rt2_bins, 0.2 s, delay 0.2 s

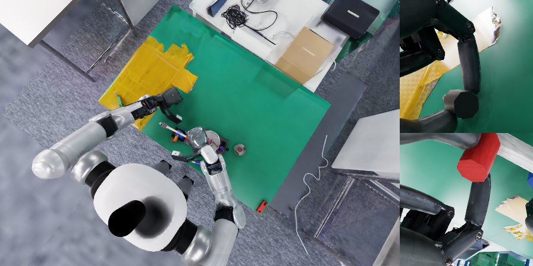R 343 35 154, 9 31 -95, 57 76 31, 18, tips 69 131 57, 54 126 141, 33 96 74, 11 104 76, -12 113 68. L 477 240 16, 16 7 -99, -79 61 -9, 17, tips 44 -128 81, 5 -127 145, -10 -96 73, -31 -98 75, -50 -97 68. Camera 291 -68 1117, 11 7 -99, 59 -80 1

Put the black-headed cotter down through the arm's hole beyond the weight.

0 128 128 128 128 128 128 233 128 128 128 128 128 128 128 128 128 128 128 128 128 128 128 129 128 134 128 128 128 238 128 128 128 128 128 128 128 128 128 128 128 128 128 128 128
